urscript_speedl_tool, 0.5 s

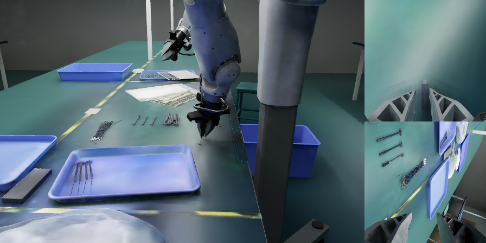R -80 185 1308, -47 41 -78, -3 -89 -45, 22. L 70 384 925, -16 94 30, 88 0 47, 12. Camera 398, 0 34 94, 100 1 0

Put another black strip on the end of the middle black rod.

speedl(in_tool([0.000, 0.000, 0.000, 0.00, 0.00, 0.00]), a=5) # right
rq_move(186) # right
speedl(in_tool([0.001, -0.002, 0.001, 0.01, 0.01, -0.01]), a=5) # left
rq_move(255) # left
